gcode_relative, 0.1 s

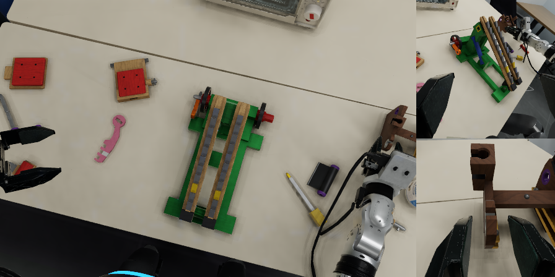R 412 -344 47, 96 -15 -25, -16 -99 -1, 32. L 223 226 218, 48 -84 -25, -71 -54 46, 81. Camera 143 -40 808, 25 6 -97, 23 -97 0

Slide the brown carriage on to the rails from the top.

T1 G91 G1 X-0.5 Y-0.5 Z-0.3 A0.0 B0.0 C0.0 S30.9
T2 G91 G1 X0.0 Y0.0 Z0.0 A0.0 B0.0 C0.0 S81.8
